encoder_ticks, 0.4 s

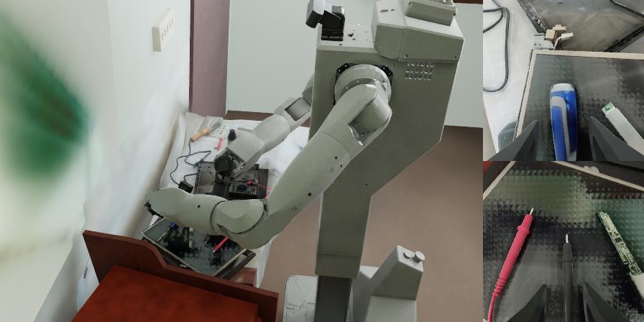R joints -26 -26 64 99 -16 -40 27, 436 149 78, 12 69 -71, 98 -18 -1, 31. L joints 53 45 -81 -80 14 -11 56, 559 102 80, -13 -65 -75, -89 42 -20, 42. Camera 147 1574 1339, 11 -82 -56, -99 -13 0
1747,1751,2777,3171,1864,1588,2356,31,2646,2563,1130,1134,2203,1924,2687,42

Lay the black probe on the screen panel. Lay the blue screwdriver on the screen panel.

1731,1703,2735,3278,1832,1519,2376,32,2691,2607,1160,1090,2245,1947,2745,43
